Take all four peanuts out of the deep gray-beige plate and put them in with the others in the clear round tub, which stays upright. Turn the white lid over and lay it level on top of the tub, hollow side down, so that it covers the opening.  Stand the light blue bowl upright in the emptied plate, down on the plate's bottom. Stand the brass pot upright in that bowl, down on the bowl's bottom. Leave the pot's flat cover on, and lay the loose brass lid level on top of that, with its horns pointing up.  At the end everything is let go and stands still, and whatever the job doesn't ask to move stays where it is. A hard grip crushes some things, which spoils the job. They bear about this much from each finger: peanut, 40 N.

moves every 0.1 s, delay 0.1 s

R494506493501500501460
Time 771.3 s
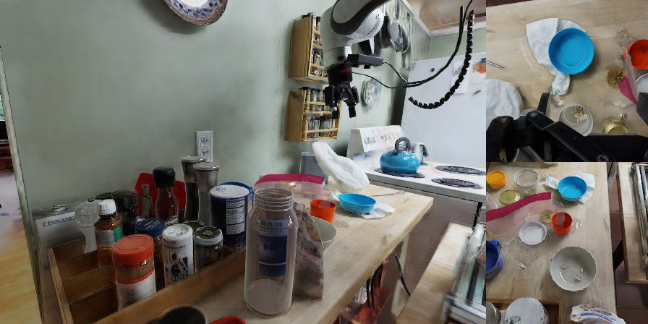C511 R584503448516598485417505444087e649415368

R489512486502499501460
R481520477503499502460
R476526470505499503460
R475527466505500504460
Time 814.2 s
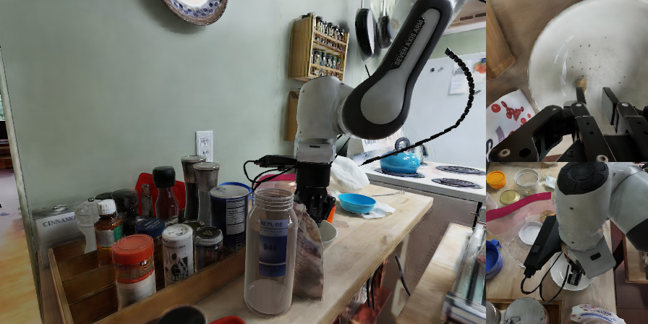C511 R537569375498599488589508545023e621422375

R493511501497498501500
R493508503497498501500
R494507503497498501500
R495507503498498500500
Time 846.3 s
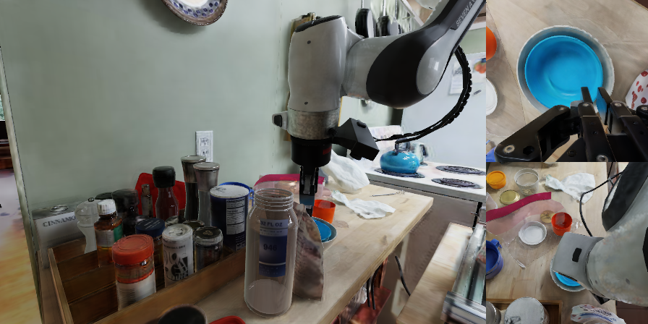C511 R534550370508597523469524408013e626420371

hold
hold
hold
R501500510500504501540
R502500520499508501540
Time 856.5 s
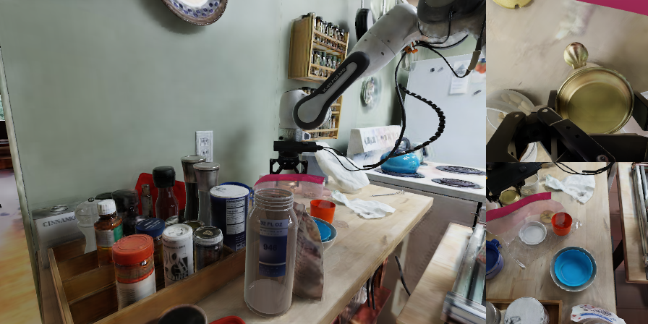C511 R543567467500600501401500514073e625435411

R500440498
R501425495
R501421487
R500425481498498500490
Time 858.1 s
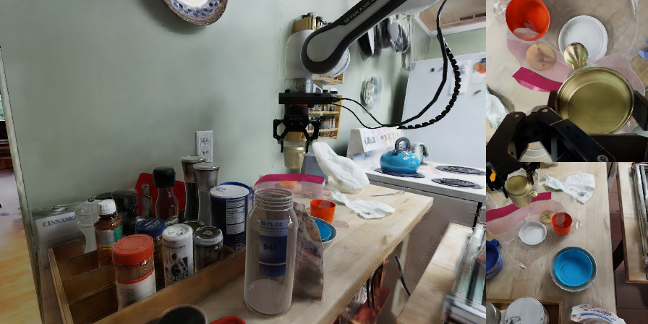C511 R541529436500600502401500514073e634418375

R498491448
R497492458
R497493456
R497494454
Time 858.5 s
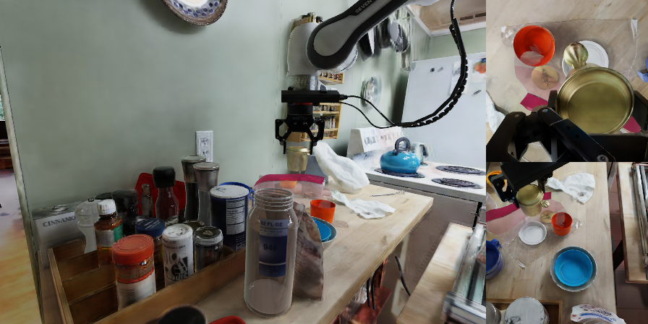C511 R541529424501600502401500514073e636417367

R495495449
R495495459
R495497458
R495499456
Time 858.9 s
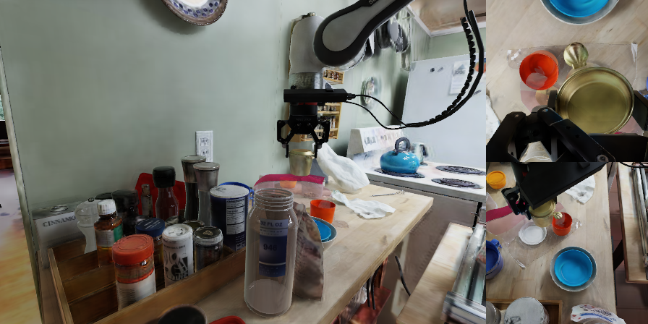C511 R541530413501600502401501514073e638417361

R494502450
R493501459
R493504459
R493508458
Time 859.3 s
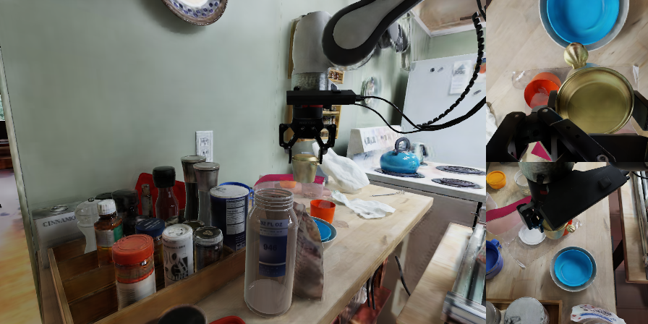C511 R540532401502600502401501514073e639417357

R492512453
R492509462
R492514464
R492520466
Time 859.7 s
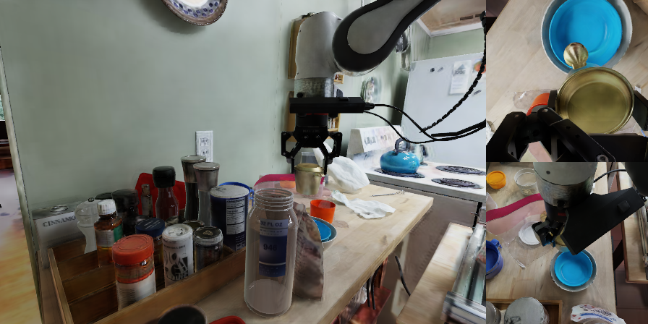C511 R540537392501600502401501514073e639417355

R492524466
R491533468497499501490
R490537474497499501490
R490538480497499500490
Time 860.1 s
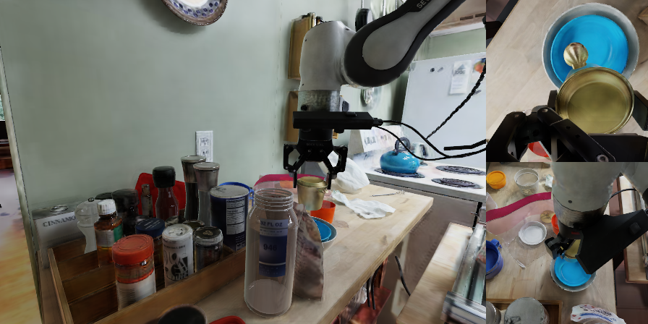C511 R541546385501600503401500515073e637417357

R489527485496499500490
R488523489496499500490
R487518492496499501490
R487517494497499501490
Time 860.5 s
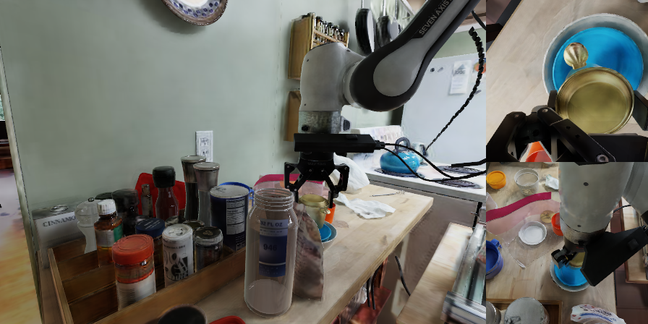C511 R541555383501600503401501514073e633418365

R488515493497499501490
R488513493497499501490
R488510493497499501490
R488508494
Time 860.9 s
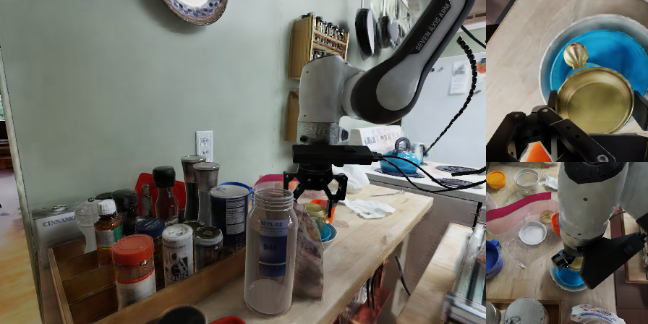C511 R541560382502600502401501514073e629419371

R488507495
R489506496
R489505497
R489502497
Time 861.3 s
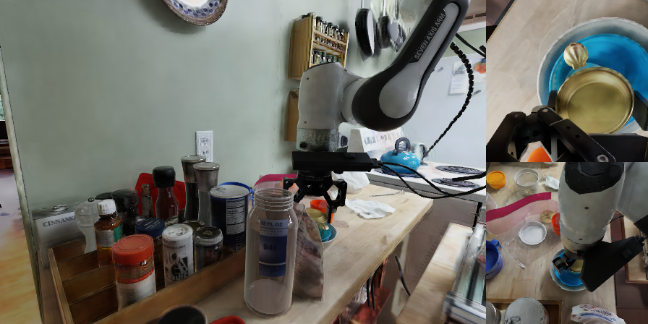C511 R541563382502600502401501514073e627420374

R489500497
R490499496
R490499496
R490499496
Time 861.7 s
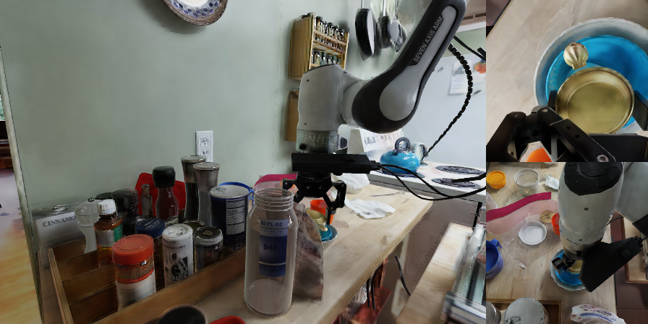C511 R540563382501600502401501514073e627420376

R490499496
R491499496
R493499497
R494498498
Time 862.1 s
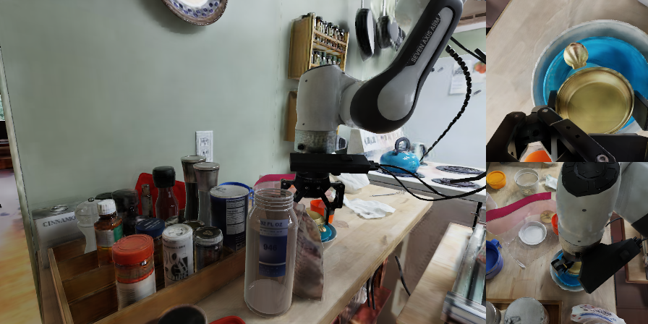C511 R539563381501600500401501514073e626420377

R497497500
R499497500
R501498501
R502498501
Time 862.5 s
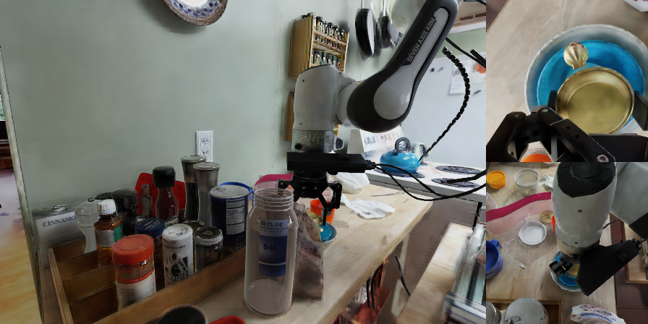C511 R537563381500600499401500514073e626421378

R502498501
R502498501
R502498501
R502498501
R502498501
R501498501
hold
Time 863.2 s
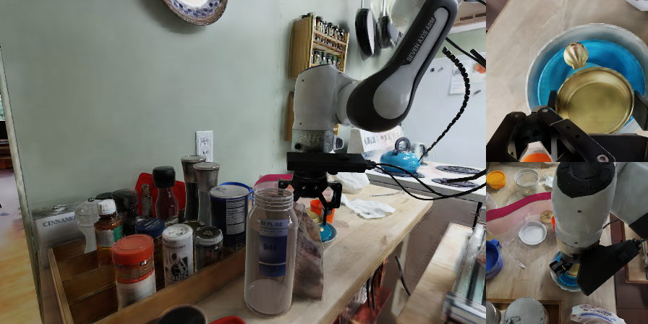C511 R538563381501600500401501513073e626421378

hold
hold
hold
hold
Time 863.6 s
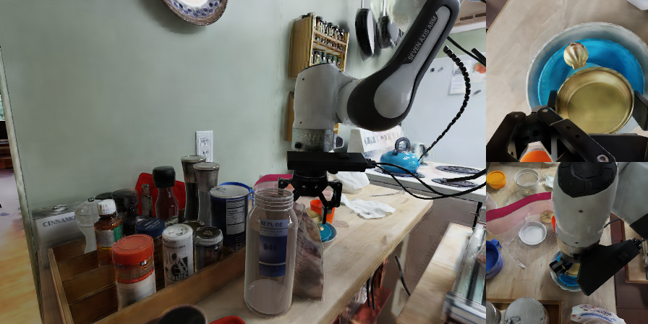C511 R538562381501600500401501513073e626420377

hold
R501501500500500500514
R501501500500500500514
R501501500500500500514
R501501500500500500508
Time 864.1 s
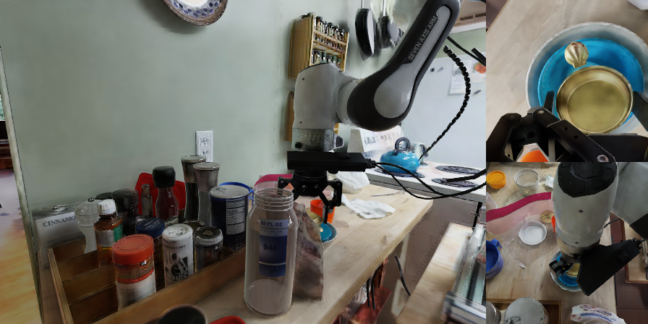C511 R538562381501600500401501513087e626420377

hold
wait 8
R499489499
R499477500
R501467504499500501500
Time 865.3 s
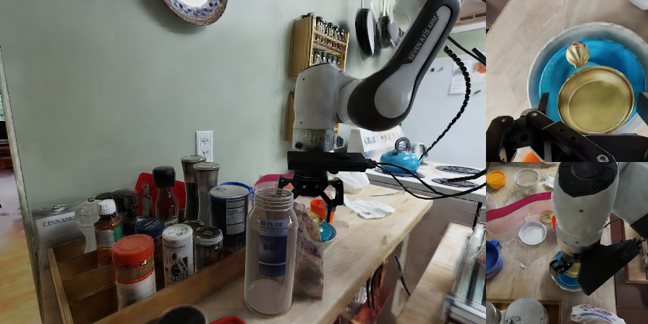C511 R538562381501600499401501514087e627420375

R503459509499500501500
R508461522498500501500
R512466533496500501500
R510477529496500501500
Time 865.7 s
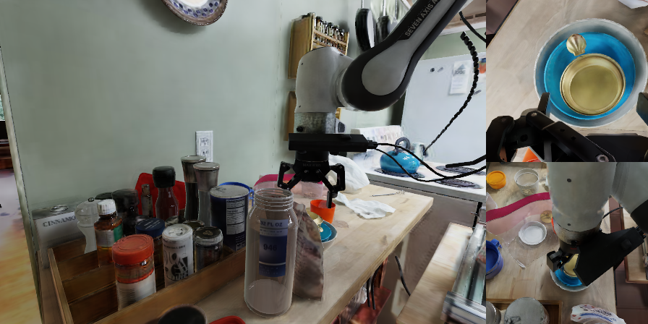C511 R539552384500600497401501516087e632418366

R511485533493501501500
R513490535491501501500
R515492540489501502500
R510493531491501502500
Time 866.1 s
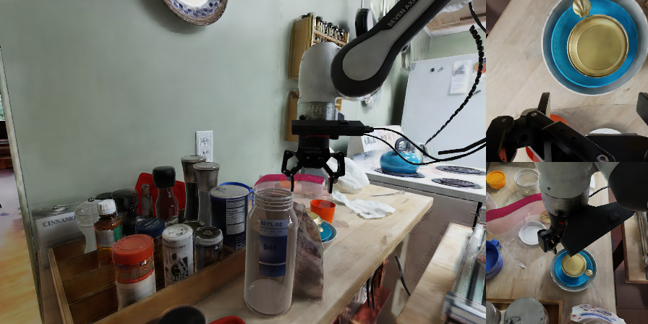C511 R544548395499600491402501518087e635417363

R509493531491501502500
R509492531490501502500
R510491536488501503500
R506493529490501503500
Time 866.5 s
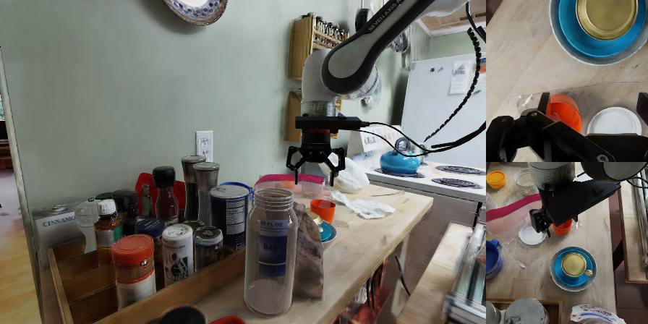C511 R549547406498599484402501521087e636417366

R505494532489501503500
R505495532488501503500
R507495537486501504500
R503496530488501504500
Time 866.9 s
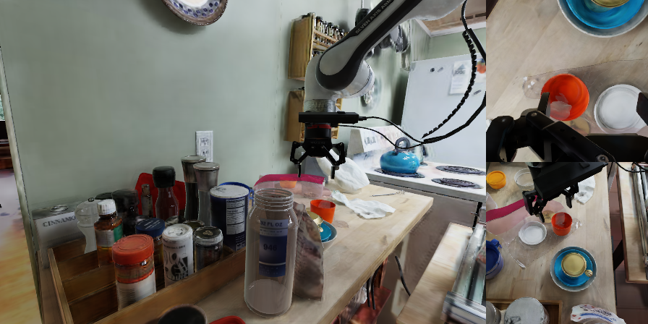C511 R553545416496597477403501523087e636417370

R503497533488501504500
R504498534488501504500
R506497539487502504500
R503498532489501504500
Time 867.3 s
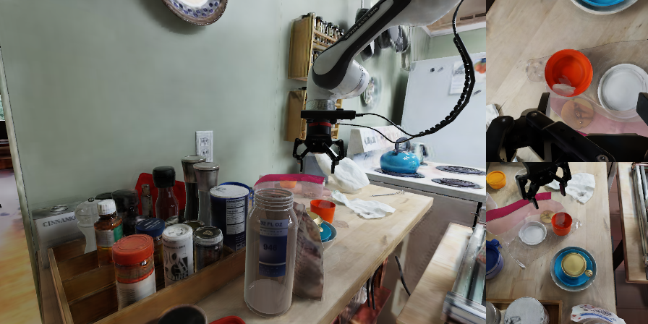C511 R557544426493595469403501525087e636418377

R504500534487502504500
R506502536486502505500
R508503541484503505500
R505503534487502505500
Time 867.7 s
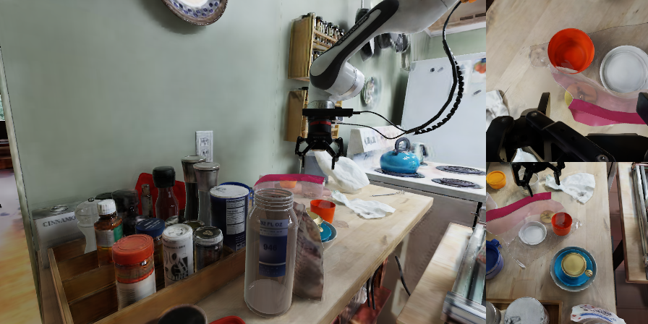C511 R561543436490591461404501528087e636420386

R505509532485503506500
R505515530483504506500
R505526522479505508500
R504535517478506509500
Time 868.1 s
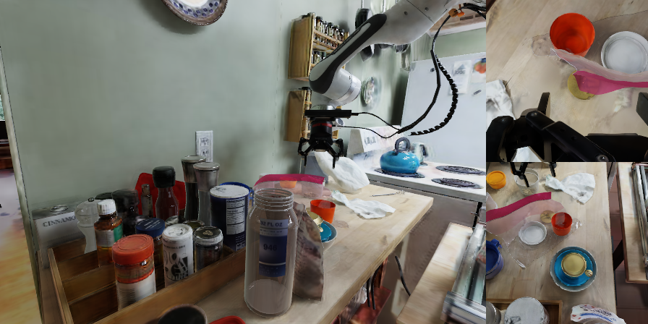C511 R565545444484585450405501532087e636424397

R501533511482505508500
R498533505487503506500
R494529501491501504500
R493524499494501503500
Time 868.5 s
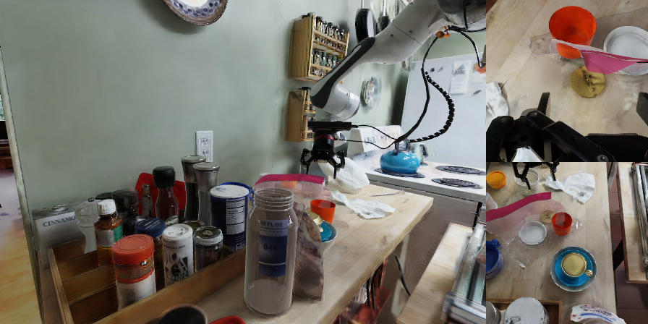C511 R567555446477576439407501536087e637429409

R493521500495501503500
R494519501497501502500
R494518502498501502500
R495518503
